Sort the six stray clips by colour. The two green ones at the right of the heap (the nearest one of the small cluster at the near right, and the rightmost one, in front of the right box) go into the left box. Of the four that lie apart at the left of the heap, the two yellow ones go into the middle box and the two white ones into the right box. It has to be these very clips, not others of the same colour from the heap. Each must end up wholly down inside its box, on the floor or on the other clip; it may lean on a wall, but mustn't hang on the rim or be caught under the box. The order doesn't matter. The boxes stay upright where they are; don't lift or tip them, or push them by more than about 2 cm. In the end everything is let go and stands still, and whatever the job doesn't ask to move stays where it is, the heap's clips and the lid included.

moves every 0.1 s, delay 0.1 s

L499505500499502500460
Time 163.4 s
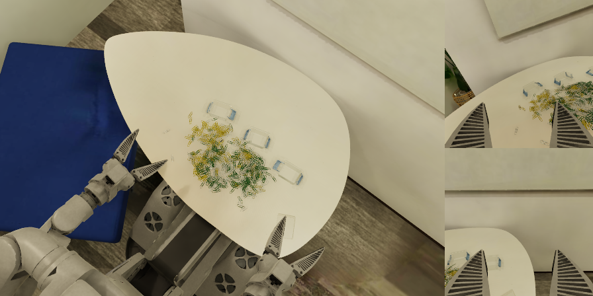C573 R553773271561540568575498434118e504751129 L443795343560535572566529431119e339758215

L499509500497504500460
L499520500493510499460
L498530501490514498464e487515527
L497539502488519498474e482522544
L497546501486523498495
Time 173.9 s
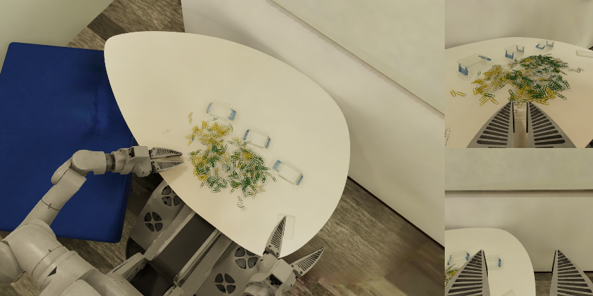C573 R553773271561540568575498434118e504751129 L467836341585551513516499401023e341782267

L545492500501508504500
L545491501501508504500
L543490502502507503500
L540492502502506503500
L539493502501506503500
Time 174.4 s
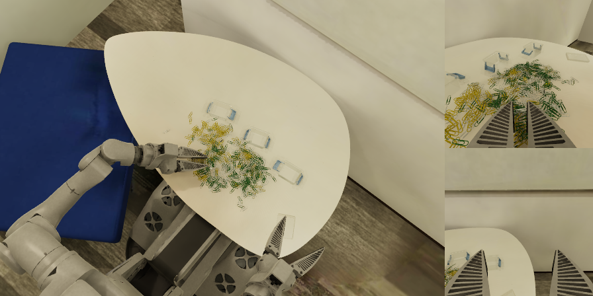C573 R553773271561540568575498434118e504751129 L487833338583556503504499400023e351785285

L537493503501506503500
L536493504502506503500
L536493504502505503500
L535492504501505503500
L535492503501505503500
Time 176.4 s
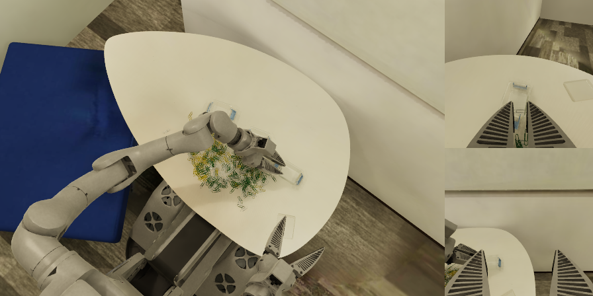C573 R553773271561540568575498434118e504751129 L551827329567570474465499406023e416766325

L518500500502503501500e520482505
L515500500502503501500e516484504
L510499504
L507499502
L503500502
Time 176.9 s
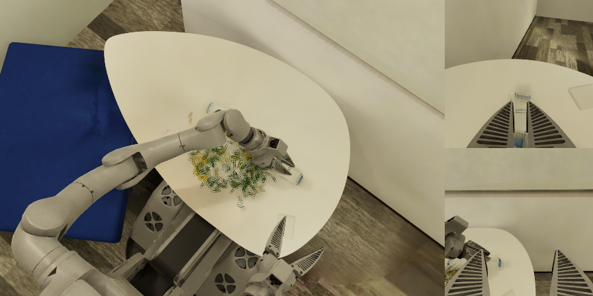C573 R553773271561540568575498434118e504751129 L557828328565571473462499408023e423760326

L502500503
L501501503
L501501502
L501501502
L501500502
hold
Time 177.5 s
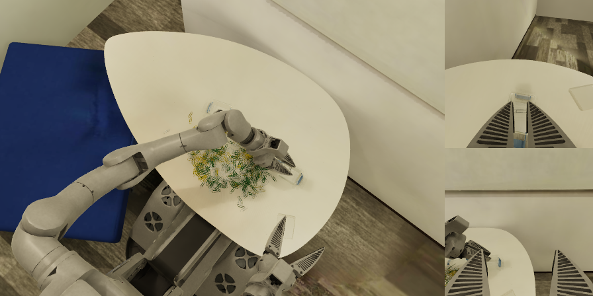C573 R553773271561540568575498434118e504751129 L557828328565572473462500408023e424760326

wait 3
L500502500
L500505500
L500507500
L499509500
L499508499
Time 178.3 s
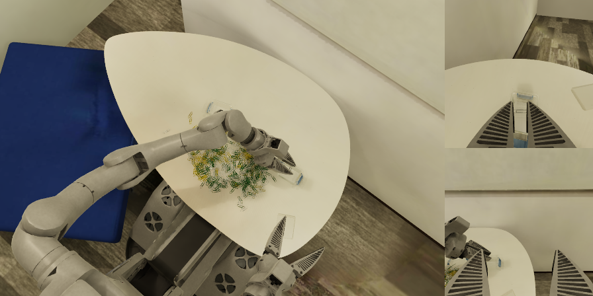C573 R553773271561540568575498434118e504751129 L558829329565572474462501408023e424760325

L499506498
L499504498499500500507
Re502495499 L498503499499500500507
Re502495499 L499502499499500500504
L499501499
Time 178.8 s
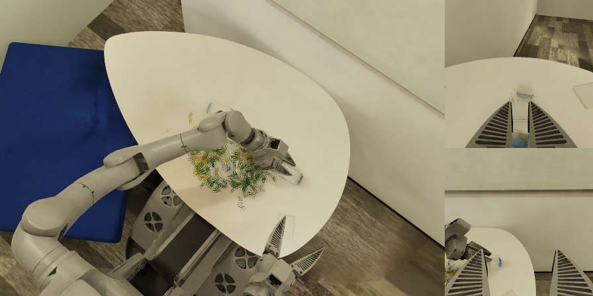C573 R553773271561541568575498434118e504750129 L557831329565572474462501408029e424760325

hold
hold
R498501504500499500460 L499497499
R494503508500499500460 L499493499
R484509517500497500460 L493488502500499500509
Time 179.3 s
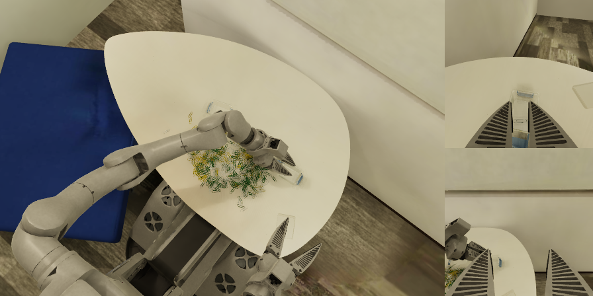C573 R552774272560541569576498435075e508749132 L557830329565572473462500408029e422761326

R478512527500495500460 L489485505500498500509
R470515537499493500460 L477488510499496500515
R464516544500489500478 L467491514499494499512
R478507530500492499494 L476499508500496500506
R494499511500497499500 L490504500
